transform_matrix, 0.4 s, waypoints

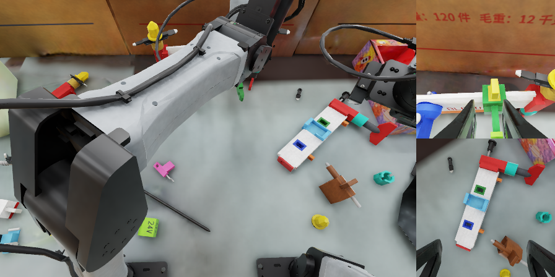R 289 -312 235, 35 -19 -92, -53 -85 -2, 85. L 505 -63 228, 87 5 -49, 6 -100 0, 28. Camera 80 6 553, 43 -1 -90, -3 -100 0
right matrix: 0.775 -0.528 0.347 0.289 -0.492 -0.849 -0.193 -0.312 0.397 -0.021 -0.918 0.235; gripper: 0.085
left matrix: 0.489 0.060 0.870 0.505 0.032 -0.998 0.050 -0.063 0.871 0.003 -0.490 0.228; gripper: 0.028

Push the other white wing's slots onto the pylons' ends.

right matrix: 0.728 -0.631 0.268 0.312 -0.592 -0.776 -0.218 -0.305 0.345 0.000 -0.938 0.181; gripper: 0.086
left matrix: 0.554 0.081 0.829 0.501 0.010 -0.996 0.090 -0.015 0.833 -0.041 -0.552 0.233; gripper: 0.029
